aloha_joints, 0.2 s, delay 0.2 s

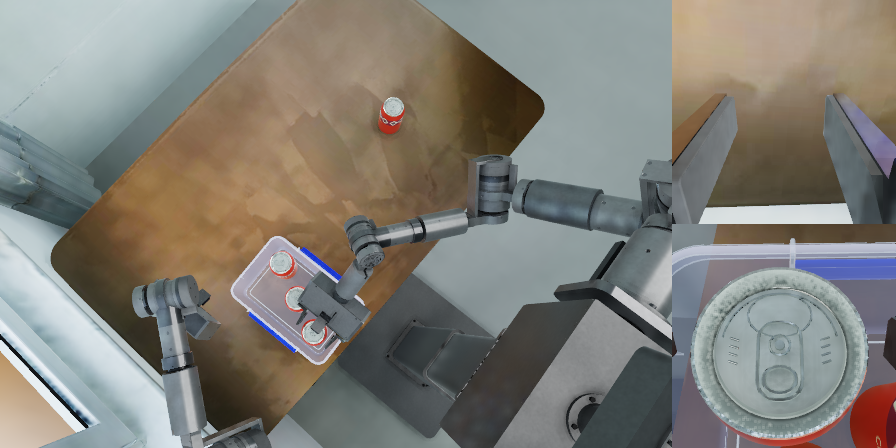R joints 141 -99 -142 -65 60 70 -39, 364 164 118, 0 67 -75, 100 0 0, 80. L joints -144 -85 143 -58 -46 98 49, 599 298 151, -10 0 -100, -99 -3 10, 33. Camera 337 107 1316, 13 -15 -98, -78 -63 0
[-2.509, -1.479, 2.495, -1.010, -0.803, 1.712, 0.863, 0.41, 2.457, -1.732, -2.486, -1.129, 1.047, 1.224, -0.675, 1.00]

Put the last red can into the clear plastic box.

[-2.510, -1.483, 2.495, -1.013, -0.804, 1.712, 0.861, 0.40, 2.488, -1.589, -2.420, -1.381, 1.042, 1.370, -0.488, 1.00]
